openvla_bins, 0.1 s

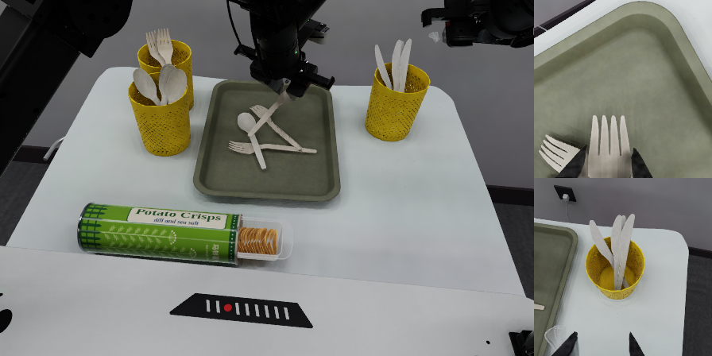R 245 -180 543, -11 -2 99, 99 -7 11, 30. L 36 -151 753, 14 35 92, 85 43 -30, 25. Camera 507, 3 -68 -73

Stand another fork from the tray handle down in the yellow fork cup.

128 128 128 128 128 128 91 127 125 125 134 129 124 0
